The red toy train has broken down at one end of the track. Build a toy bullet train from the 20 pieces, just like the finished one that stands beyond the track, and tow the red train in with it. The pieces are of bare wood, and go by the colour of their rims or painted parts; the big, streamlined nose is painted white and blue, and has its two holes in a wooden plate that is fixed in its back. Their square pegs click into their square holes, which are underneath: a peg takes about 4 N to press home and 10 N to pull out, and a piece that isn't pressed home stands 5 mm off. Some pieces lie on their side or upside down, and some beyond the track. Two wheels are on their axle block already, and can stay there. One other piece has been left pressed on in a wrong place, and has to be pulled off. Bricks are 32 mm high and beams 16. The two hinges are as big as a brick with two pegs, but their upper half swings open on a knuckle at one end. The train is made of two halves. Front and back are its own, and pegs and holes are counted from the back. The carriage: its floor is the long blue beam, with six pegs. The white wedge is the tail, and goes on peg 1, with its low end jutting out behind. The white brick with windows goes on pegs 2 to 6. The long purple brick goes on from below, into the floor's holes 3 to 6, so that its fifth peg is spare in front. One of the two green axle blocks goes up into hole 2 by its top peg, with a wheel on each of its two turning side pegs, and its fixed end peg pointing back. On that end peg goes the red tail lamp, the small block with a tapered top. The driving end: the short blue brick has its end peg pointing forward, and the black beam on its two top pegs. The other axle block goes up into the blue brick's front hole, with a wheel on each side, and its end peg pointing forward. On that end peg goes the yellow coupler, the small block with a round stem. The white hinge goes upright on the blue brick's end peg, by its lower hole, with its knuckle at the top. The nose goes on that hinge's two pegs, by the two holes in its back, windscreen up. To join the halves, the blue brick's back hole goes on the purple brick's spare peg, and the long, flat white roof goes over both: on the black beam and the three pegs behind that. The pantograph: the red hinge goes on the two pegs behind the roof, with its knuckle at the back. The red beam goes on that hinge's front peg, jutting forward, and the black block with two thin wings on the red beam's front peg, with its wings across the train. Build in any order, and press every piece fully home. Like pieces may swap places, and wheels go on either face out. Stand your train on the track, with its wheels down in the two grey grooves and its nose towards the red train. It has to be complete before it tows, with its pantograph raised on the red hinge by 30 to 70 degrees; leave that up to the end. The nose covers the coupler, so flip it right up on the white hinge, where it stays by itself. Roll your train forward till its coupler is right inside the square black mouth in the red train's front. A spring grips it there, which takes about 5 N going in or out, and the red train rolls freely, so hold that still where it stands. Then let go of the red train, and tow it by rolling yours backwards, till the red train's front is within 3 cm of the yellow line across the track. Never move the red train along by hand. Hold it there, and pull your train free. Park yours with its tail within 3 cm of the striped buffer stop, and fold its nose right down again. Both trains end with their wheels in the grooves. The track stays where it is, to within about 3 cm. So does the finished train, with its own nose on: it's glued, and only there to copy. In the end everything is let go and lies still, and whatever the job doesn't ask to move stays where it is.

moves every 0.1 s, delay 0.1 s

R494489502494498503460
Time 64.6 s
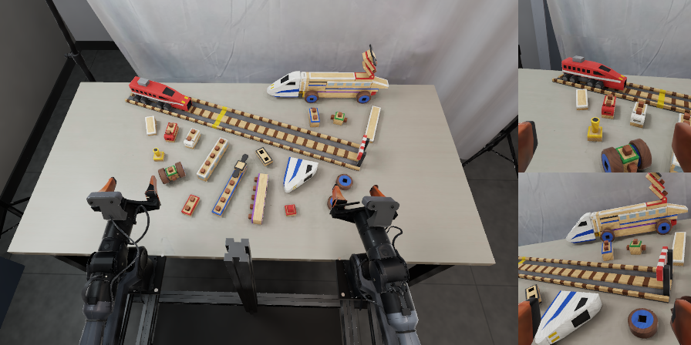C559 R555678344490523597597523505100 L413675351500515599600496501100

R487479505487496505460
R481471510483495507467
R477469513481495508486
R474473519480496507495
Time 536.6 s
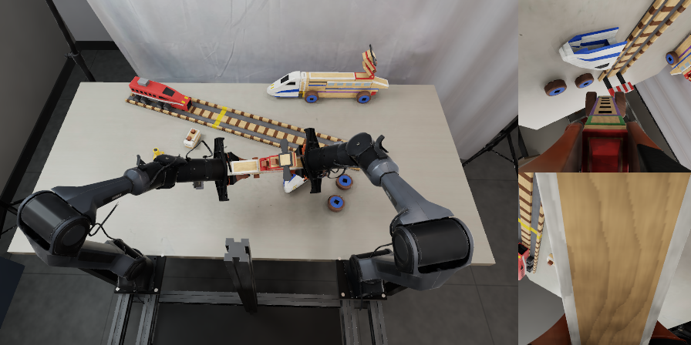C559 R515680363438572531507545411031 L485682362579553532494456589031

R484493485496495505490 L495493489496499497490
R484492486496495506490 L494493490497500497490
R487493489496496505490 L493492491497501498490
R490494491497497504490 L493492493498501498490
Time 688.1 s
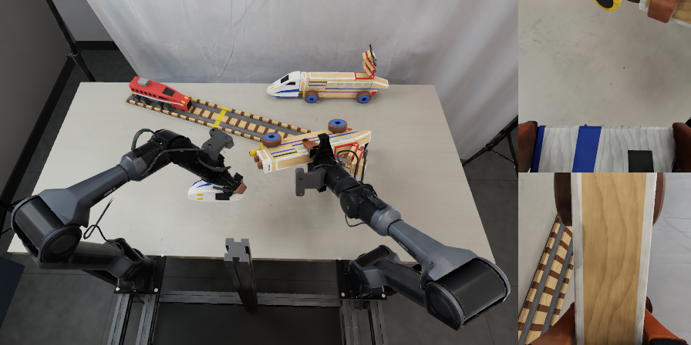C559 R524672370463539585493408539031 L475678350543590512570476433096

R488506493505493497490 L502493488501506494490
R490505493505494497490 L505494493501504496490
R489506492505494498490 L507495495501503496490
R490505492504495497490 L507494497501502496490
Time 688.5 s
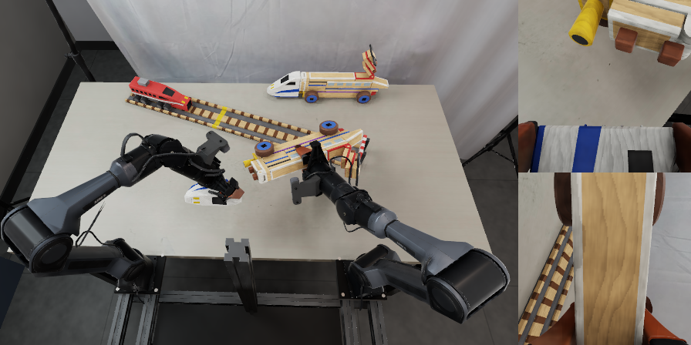C559 R520675368459537583487407535031 L475677347548587510565473429096

R492505494504496498490 L507494497501502496490
R493504495504496498490 L507494498502502496490
R494504495504496498490 L507494499502502497490
R493504494504496498490 L507494499502502497490
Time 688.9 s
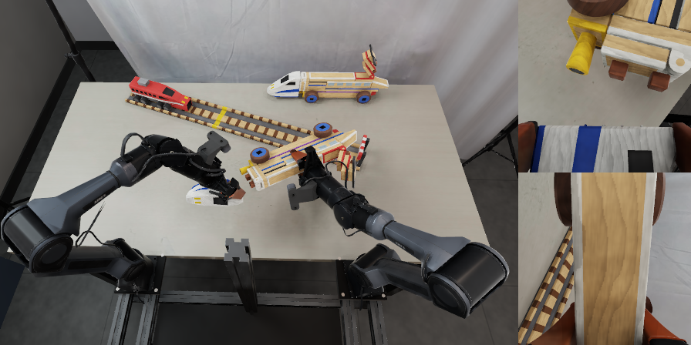C559 R518677366456536582483407532031 L476676347550586510563471428096

R494503495503496498490 L507494498502502497490
R496502497503497499490 L507495498502502497490
R498501499 L506495499501502497490
L505495499501501498490
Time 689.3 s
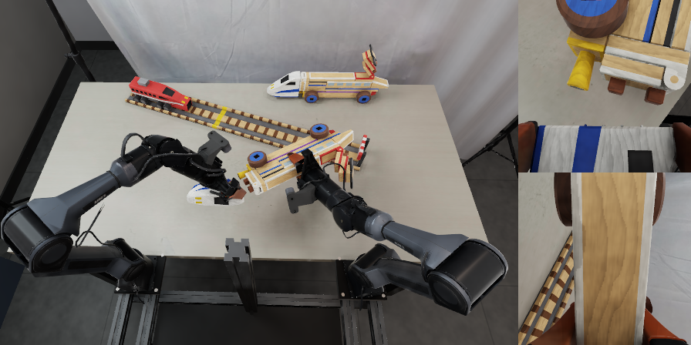C559 R516678365454535581480407530031 L476676346551586510562471427096

L504496499
L504496499
L503496499
L503497500
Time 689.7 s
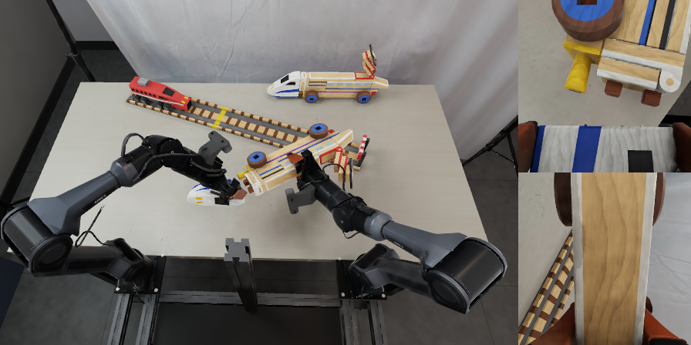C559 R516678364453534581480406528031 L477675346551585509562471427096

L502497500
L501498500
hold
hold
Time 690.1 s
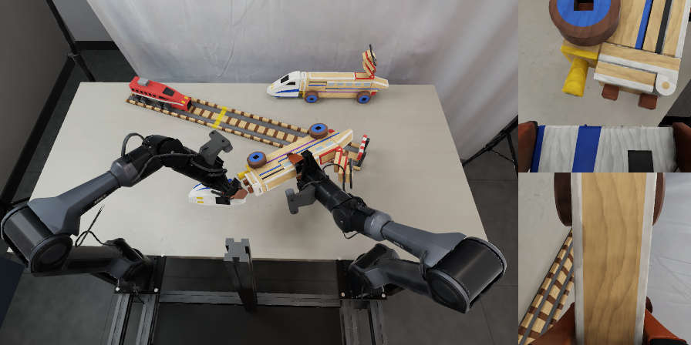C559 R516678364453534581480406528031 L478675346552585510561471426096

hold
L504499500
L507500500500499499490
L509500502
L508502504
L506503504
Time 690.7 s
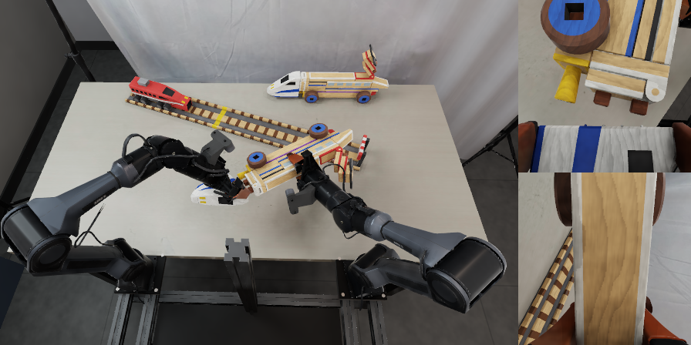C559 R516678364453534581480406528031 L480674346554584511561471426096

L504504504
L505504505
L506503506
L504506506
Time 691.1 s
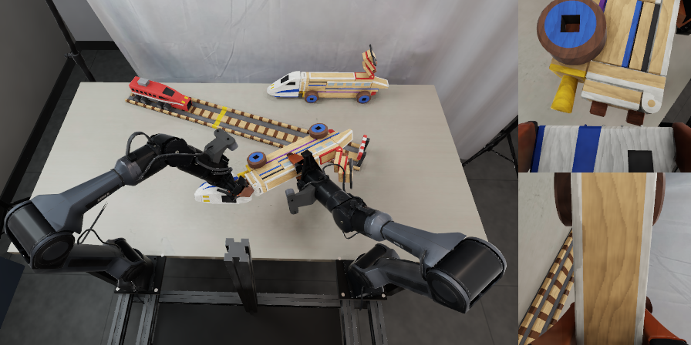C559 R516678364453534581480406528031 L482673347554583511561470426096

L500509505
L499511505
L498512506
L498514507
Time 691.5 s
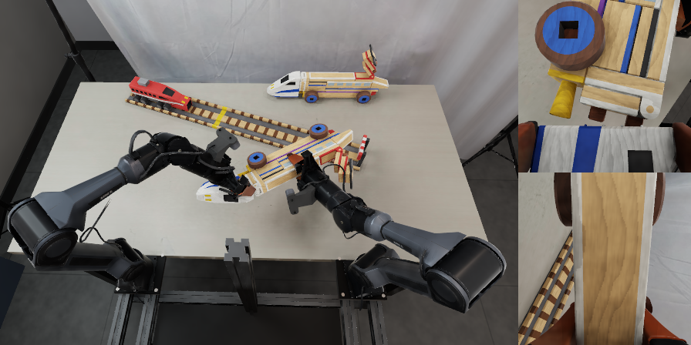C559 R516678364453534581480406528031 L483674347554584510560470426096

L498514507
L498512507
R499498500 L499511508
R499498500 L499510507
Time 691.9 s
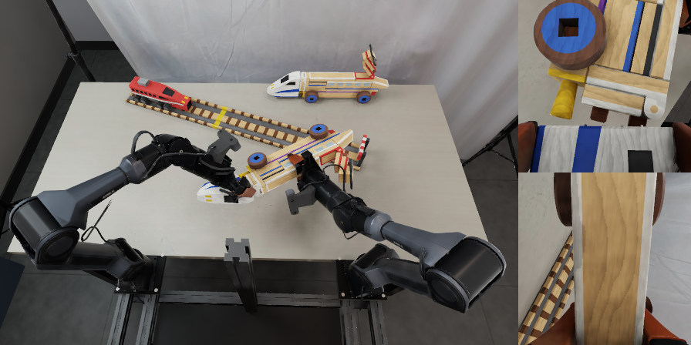C559 R516678364453535581479406528031 L483675347554584510560470425096

R500498500 L499509507
R500498500 L499509507
R500498500 L498508507
R499498500 L498508506
R499498500 L498508506
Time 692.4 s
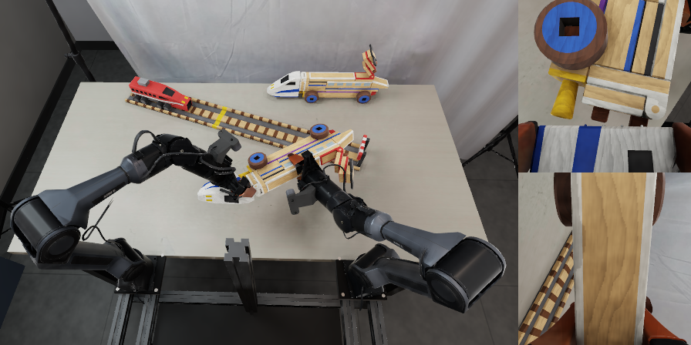C559 R516678364454535582479406528031 L483676348554584509560470425096

R499498500 L499507505
R499498500 L500504504
R499498500 L499503503
R499497500 L499503503
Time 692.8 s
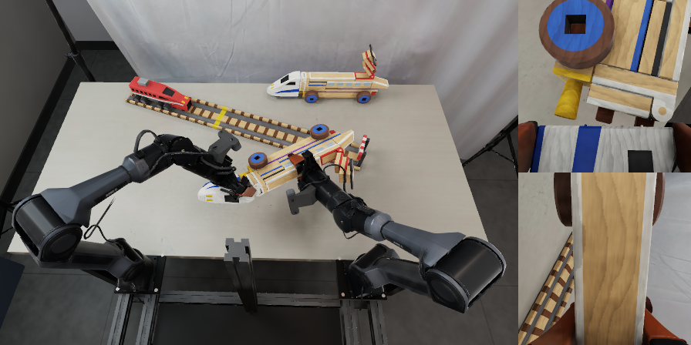C559 R517679364454535582479406529031 L483677348554584509560470426096

R499497500 L499502502
R499497500 L499502502
R499497500 L499502502
R499497500 L499501502
R499497500 L499501502
R499497500 L499501502
R499498500 L499501502
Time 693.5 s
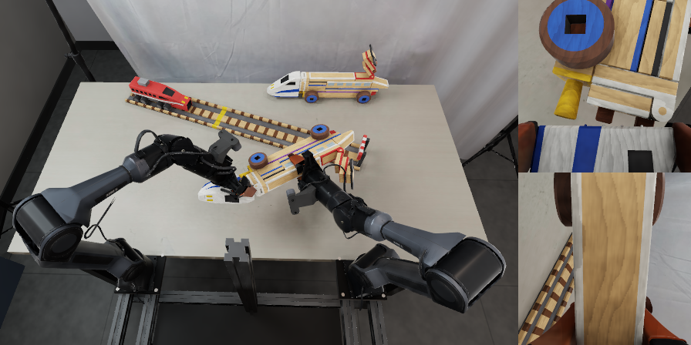C559 R517679364454535582479407529031 L483677348554584509560470426096

R499498500 L499501502
R499498500 L499501502
R499498500 L499501502
R499498500
R499498500
R499498500
R499498500 L502501501504501499490
L504501501508503498490
R499498500 L505501502510506494490
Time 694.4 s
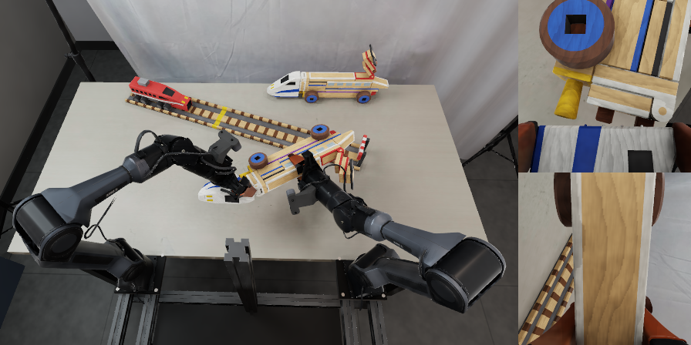C559 R517679364454536581479407529031 L483678349554584510560470426096

R499497500 L506499503510508490490
R498496501 L506497503509510486490
R498495501 L506495503509511484490
R498495501499501503490 L507493503508510483490
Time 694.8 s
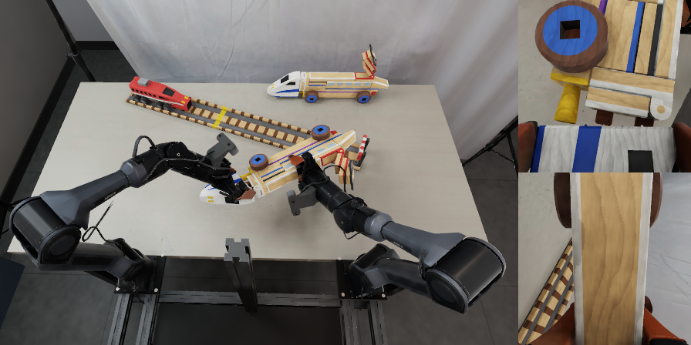C559 R517680364454536581476407528031 L483680349563577511552469420096

R498495501499501503490 L507492502507508482490
R498496501 L514488507506506486490
R498498501 L520486512505504491490
R498498501 L525484515503503496490
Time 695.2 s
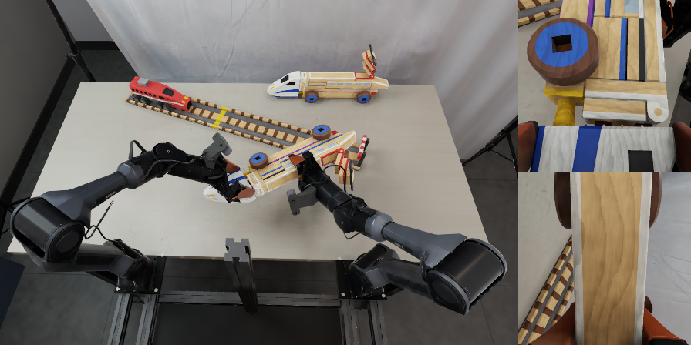C559 R517679364455536582478407529031 L485679350575566509541466415096

R496497500 L527481520503502498490
R493497498 L527479519505502495490
R489497496500496502490 L526479517507502491490
R485496494501495502490 L522480514507498489490
